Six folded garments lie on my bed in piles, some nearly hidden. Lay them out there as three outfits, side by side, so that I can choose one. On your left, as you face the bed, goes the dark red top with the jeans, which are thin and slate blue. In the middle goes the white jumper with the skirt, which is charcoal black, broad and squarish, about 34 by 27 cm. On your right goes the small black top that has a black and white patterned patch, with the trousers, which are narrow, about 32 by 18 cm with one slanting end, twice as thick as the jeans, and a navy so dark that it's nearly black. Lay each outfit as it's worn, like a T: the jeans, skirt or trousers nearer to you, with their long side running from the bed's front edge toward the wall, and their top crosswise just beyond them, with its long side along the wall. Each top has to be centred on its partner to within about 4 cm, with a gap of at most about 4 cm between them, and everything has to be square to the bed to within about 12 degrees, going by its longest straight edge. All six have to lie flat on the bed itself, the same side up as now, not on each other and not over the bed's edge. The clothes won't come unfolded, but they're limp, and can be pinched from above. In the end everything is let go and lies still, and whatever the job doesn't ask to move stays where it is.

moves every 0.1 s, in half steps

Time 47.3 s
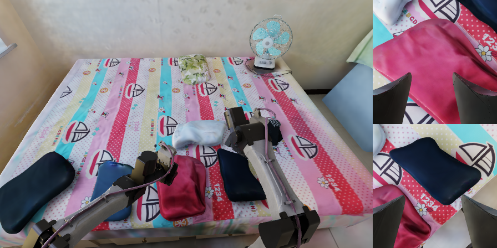C547 R562655359545575548574499433083 L486683355553550568579500439060

L516620525494502504500
L507608512494502504500
L502590502494500504500
L500580500494500504500
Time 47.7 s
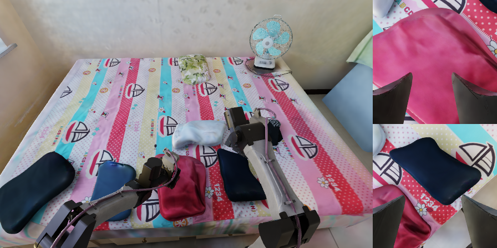C547 R562655359545575548574499433083 L488698358554551568579500438058

L500576498496500504500
L500576498
L500572496494500504500
L498568494494500504500
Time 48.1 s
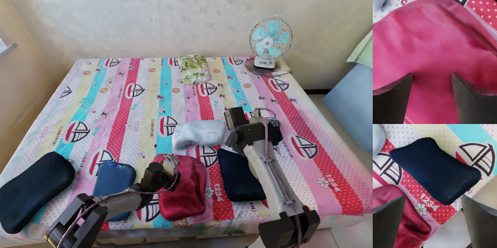C547 R562655359545575548574499433083 L488706359554549569579500438058

L498554494494500504500
L497554488490500507500
L495552488488500507460
L495552488488500507460
